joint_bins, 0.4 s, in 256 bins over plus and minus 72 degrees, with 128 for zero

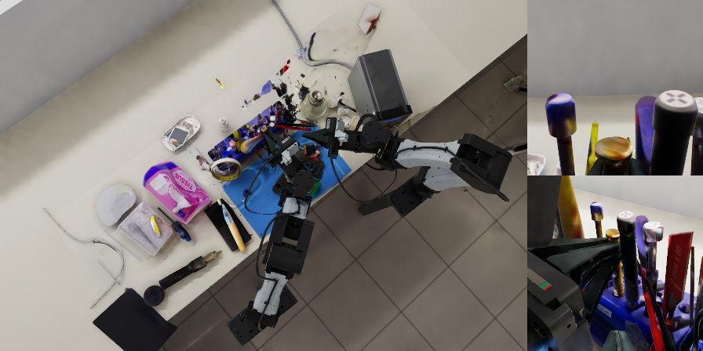R joints 27 78 21 50 -17 -2, 318 -94 170, 72 69 -12, 69 -72 -1, 0. L joints -54 127 58 80 -55 12, 398 -8 157, 99 2 12, 3 -100 -4, 10. Camera 141 195 1373, 13 -10 -99, -61 -79 0

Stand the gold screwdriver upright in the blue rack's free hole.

128 128 128 128 128 128 0 128 129 128 127 128 125 12
